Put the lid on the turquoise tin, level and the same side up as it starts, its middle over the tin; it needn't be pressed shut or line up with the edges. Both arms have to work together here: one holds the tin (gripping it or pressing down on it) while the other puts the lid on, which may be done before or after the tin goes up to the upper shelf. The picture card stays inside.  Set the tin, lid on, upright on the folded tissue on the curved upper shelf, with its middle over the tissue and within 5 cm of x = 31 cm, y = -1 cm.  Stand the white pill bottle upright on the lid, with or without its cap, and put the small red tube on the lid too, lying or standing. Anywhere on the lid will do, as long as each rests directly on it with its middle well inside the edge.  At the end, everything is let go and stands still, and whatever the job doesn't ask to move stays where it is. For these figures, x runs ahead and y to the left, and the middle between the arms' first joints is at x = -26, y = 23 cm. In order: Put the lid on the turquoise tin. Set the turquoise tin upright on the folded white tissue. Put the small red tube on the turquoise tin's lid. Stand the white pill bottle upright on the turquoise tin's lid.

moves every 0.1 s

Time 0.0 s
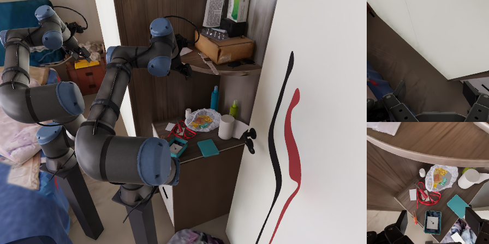C538 R492633503518586547592503460088 L364638560519588543591501458088

R506511498500506503495
R512522495499512507495
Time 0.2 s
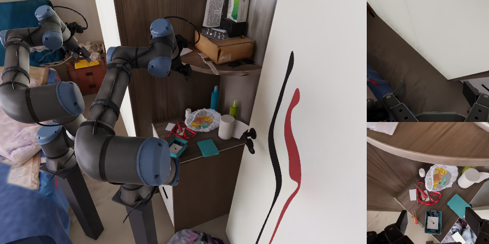C538 R494635502518587547590505456086 L364638560519588543591501458088

R520538492499520512485
R524545491498523514490
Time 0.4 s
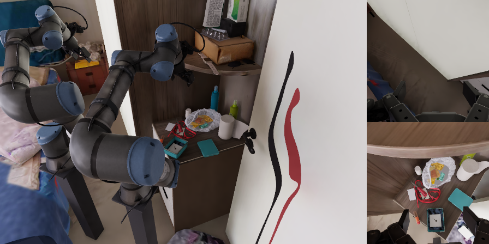C538 R497642501517588544583511445079 L364638560519588543591501458088

R527552490498527516481
R527553490498527516490
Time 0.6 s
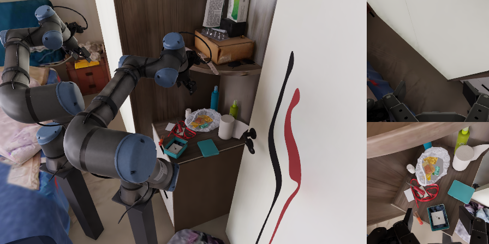C538 R502652499515590540571518432069 L364638560519588543591501458088

R526553491499528516485
R525552492498528515493
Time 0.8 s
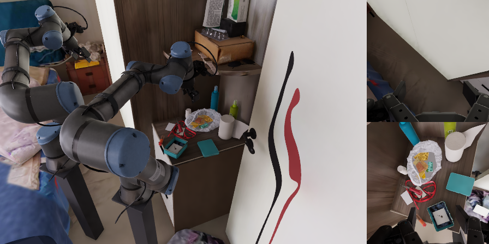C538 R507661497513592537556524421061 L364638560519588543591501458088

R524552493498529515490
R524552494497528515500
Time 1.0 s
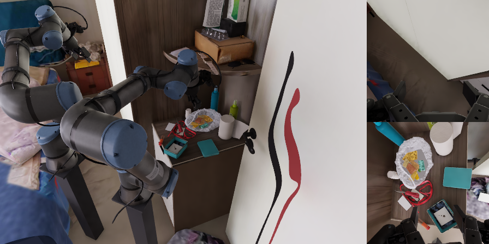C538 R511670496510594534538528412056 L364638560519588543591501458088

R523552496498528514495
R522552497497528514500
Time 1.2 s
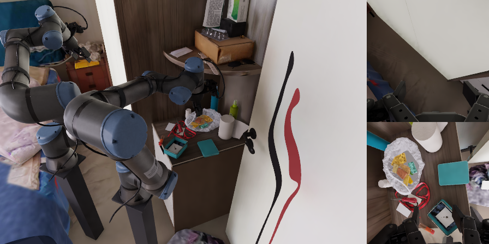C538 R515680496507595531519529406054 L364638560519588543591501458088

R519551499497529514500
R518550501497529514500
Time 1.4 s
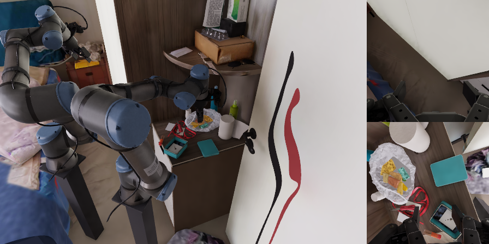C538 R519689495504596528499528404053 L364638560519588543591501458088

R514548506497529513500
R512548508497529513500
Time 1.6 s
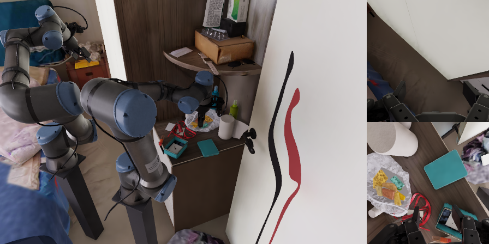C538 R522698497501597526479525406053 L364638560519588543591501458088

R508546513496529513500
R506545515496529514500
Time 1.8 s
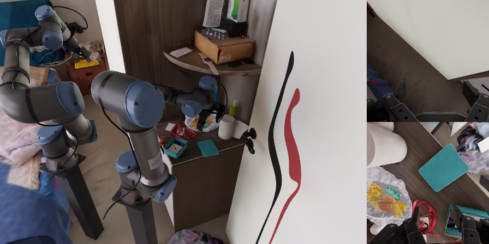C538 R523706499498597523460520411053 L364638560519588543591501458088

R503543521496529513492
R501541524497529513492
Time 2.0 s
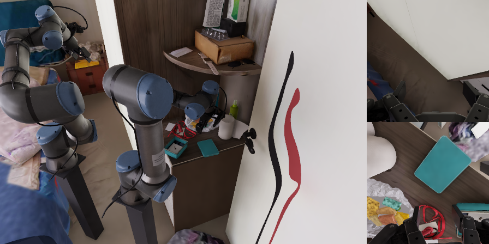C538 R524714503493597522442514420050 L364638560519588543591501458088

R500539524497528512489
R499536523497526512500
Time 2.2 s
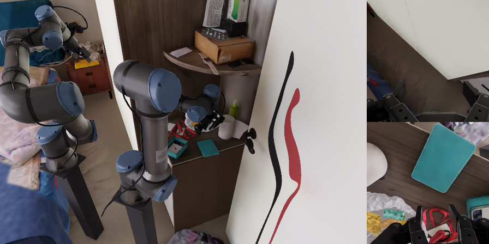C538 R524721507490597522428508431044 L364638560519588543591501458088

R499528519497520509500
R499522515498516507500
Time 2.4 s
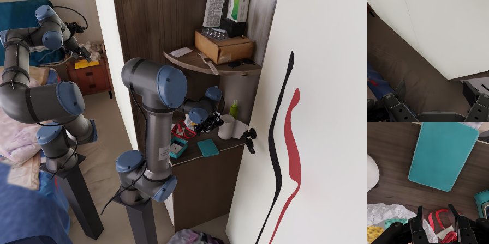C538 R523726510487597521420502441042 L364638560519588543591501458088

R500511508499508503500
R500505504500504502500
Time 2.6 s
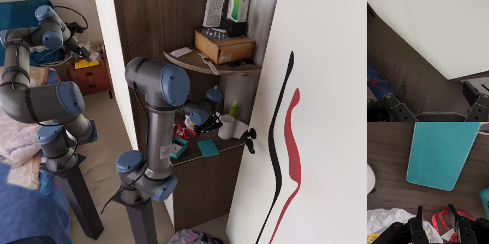C538 R523728512486597521417500445042 L364638560519588543591501458088

hold
hold
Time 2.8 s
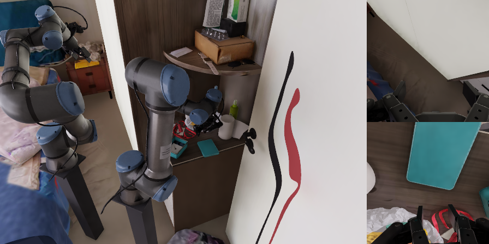C538 R523728512486597522417500445042 L364638560519588543591501458088

hold
hold
R500512501500502500500 L512507492
